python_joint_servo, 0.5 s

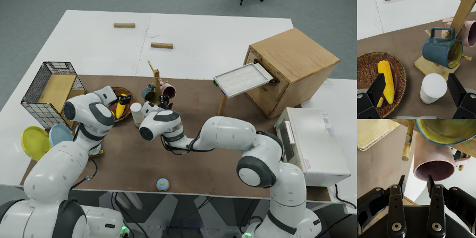R joints 22 34 34 -91 -91 113 0, 622 108 182, 87 -21 -44, 48 24 84, 39. L joints -6 -24 0 -142 -57 162 64, 573 338 287, 74 -28 -61, -35 -93 0, 88. Camera -119 21 1126, 55 3 -83, 5 -100 -1
right.servo_j([0.392, 0.586, 0.596, -1.587, -1.581, 1.978, -0.003])
right.gripper.move(0.039)
left.servo_j([-0.112, -0.414, -0.007, -2.479, -0.993, 2.833, 1.120])
left.gripper.move(0.088)

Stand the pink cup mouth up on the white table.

right.servo_j([0.396, 0.636, 0.572, -1.534, -1.599, 1.996, -0.013])
right.gripper.move(0.040)
